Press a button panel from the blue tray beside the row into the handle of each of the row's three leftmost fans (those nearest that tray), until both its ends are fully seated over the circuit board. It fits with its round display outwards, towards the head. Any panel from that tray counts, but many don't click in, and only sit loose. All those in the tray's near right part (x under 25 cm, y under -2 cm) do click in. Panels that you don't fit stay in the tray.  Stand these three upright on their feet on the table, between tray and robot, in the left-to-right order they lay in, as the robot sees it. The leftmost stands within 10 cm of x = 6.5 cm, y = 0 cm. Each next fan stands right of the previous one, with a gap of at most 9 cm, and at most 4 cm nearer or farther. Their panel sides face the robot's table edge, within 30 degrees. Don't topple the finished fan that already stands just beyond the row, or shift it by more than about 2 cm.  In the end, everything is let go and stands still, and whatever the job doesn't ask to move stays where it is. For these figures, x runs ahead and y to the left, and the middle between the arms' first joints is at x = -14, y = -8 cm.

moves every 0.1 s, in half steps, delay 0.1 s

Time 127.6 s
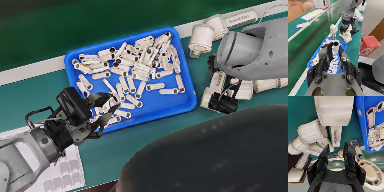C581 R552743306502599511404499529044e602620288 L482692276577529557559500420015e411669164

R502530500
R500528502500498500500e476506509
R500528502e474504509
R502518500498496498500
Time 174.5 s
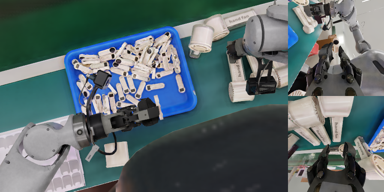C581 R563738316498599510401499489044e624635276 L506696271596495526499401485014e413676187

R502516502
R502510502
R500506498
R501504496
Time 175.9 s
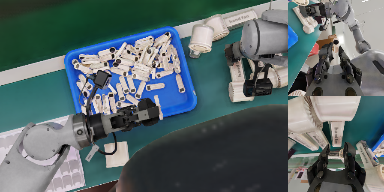C581 R563745316499599510401500489044e621637278 L506696271596495526499401485014e413676187

R497526505
R499526504
R497516504
R497512504e488496508
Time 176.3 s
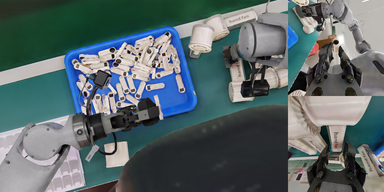C581 R563750316499599510401500489044e619639279 L506696271596495526499401485014e413676187

R497512504e488494510
R501512506
R498512508
R497514505
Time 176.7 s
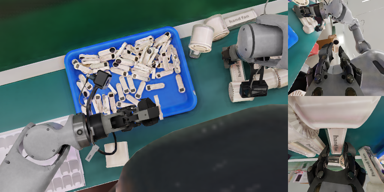C581 R563753317498599510401500489044e617639280 L506696271596495526499401485014e413676187

R498510502
R498502502502498500460
R497500504502498502460
R498500502500498500461
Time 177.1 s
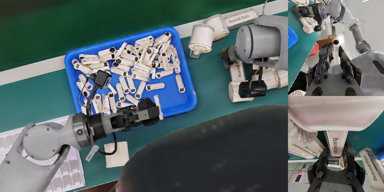C581 R563755317498599510401499488039e616640281 L506696271596495526499401485014e413676187

R500498502500500500461
R500498502500500500461
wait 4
R500470500 L498502502500498508490
R499440496 L495502505500494518490
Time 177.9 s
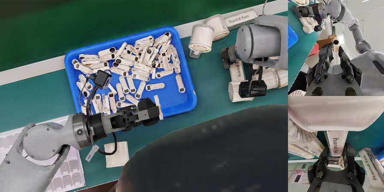C581 R563754317498600510401499488039e617639280 L506696271596496527500401485014e412676186

R495424497 L492500507501494523490
R496448499 L496498501501496515490
R493452494501508504490 L493498505502494521490
R491444486497516505490 L490502508502492531490
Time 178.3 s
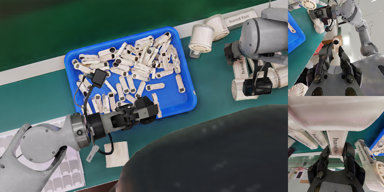C581 R563742316498600510401499489039e621634278 L505697272595510531515402486014e409673185

R479452483495526513490e521484486 L488496508503492533490
R475468484495534515490e519496486 L490496508503492535490
R480478479493536515490 L490496508503492535490
R478482477492534517490 L490494510503492533490
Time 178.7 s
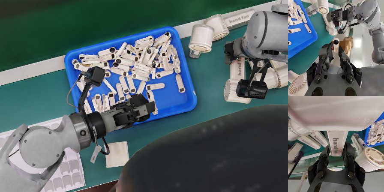C581 R559734312491599507401491510039e625632275 L502698274586534537541410488014e405668185

R481484475491536514490 L490496510503492533490
R479484475491536514490e515504485 L492496509503492535490
R479482475493534515490 L492496507503492535490e503504523
R480480477493534515490 L494494509503492533490e506508528
